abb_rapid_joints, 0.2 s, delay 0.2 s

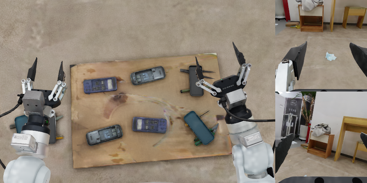R joints -81 77 37 110 10 24 -16, 484 -225 541, 91 28 32, 23 -96 18, 96. L joints 81 -64 -26 -124 -24 11 -8, 502 200 497, 98 -17 -10, -17 -98 1, 66. Camera 178 -3 1391, 24 -2 -97, -9 -100 0
T_ROB_R: MoveAbsJ [-81.3,76.8,37.0,110.5,10.3,24.1,-16.5], vmax, fine, tool0;
T_ROB_R: g_MoveTo 96.0;
T_ROB_L: MoveAbsJ [80.6,-63.8,-25.7,-124.3,-24.0,11.2,-7.8], vmax, fine, tool0;
T_ROB_L: g_MoveTo 66.2;

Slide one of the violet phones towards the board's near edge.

T_ROB_L: MoveAbsJ [77.3,-66.0,-21.1,-121.5,-23.1,20.6,-11.7], vmax, fine, tool0;
T_ROB_L: g_MoveTo 66.1;
